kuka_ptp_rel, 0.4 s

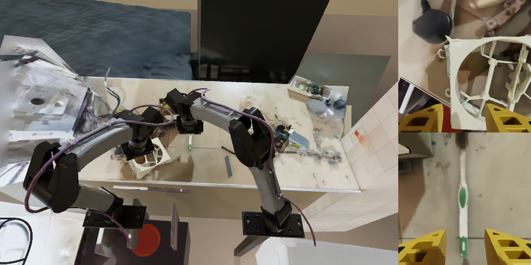R joints 46 124 101 -55 11 43, 342 31 71, 27 0 -96, 3 -100 1, 30. L joints -28 77 52 -64 -17 -56, 209 223 102, 15 26 -95, 48 -86 -15, 33. Camera -193 -21 877, 55 2 -84, 5 -100 1

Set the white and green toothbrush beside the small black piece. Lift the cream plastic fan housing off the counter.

R: PTP_REL {A1 0.01, A2 -0.06, A3 -0.19, A4 0.66, A5 0.11, A6 0.06}
R: GRIP(29.6)
L: PTP_REL {A1 0.06, A2 -0.18, A3 -0.05, A4 0.02, A5 0.18, A6 0.05}
L: GRIP(32.3)
